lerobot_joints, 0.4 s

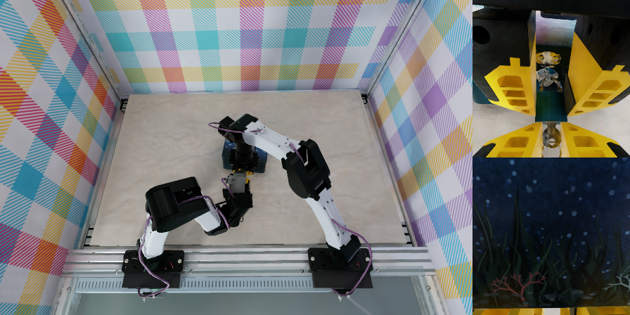R joints 44 134 116 -76 -6 51, 306 3 63, -13 2 -99, -14 -99 0, 24. L joints -64 115 33 55 -49 -28, 277 7 56, 93 -21 -29, -18 -98 12, 13. Camera -165 9 966, 51 2 -86, -1 -100 -3
{"right_j1.pos": 43.9, "right_j2.pos": 134.1, "right_j3.pos": 115.5, "right_j4.pos": -76.5, "right_j5.pos": -5.9, "right_j6.pos": 50.6, "right_grip.pos": 25, "left_j1.pos": -64.0, "left_j2.pos": 114.5, "left_j3.pos": 32.7, "left_j4.pos": 55.4, "left_j5.pos": -49.0, "left_j6.pos": -27.6, "left_grip.pos": 13}

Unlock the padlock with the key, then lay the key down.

{"right_j1.pos": 44.1, "right_j2.pos": 134.2, "right_j3.pos": 115.6, "right_j4.pos": -76.8, "right_j5.pos": -5.9, "right_j6.pos": 50.7, "right_grip.pos": 8, "left_j1.pos": -65.2, "left_j2.pos": 114.8, "left_j3.pos": 35.0, "left_j4.pos": 51.5, "left_j5.pos": -53.2, "left_j6.pos": -23.9, "left_grip.pos": 0}
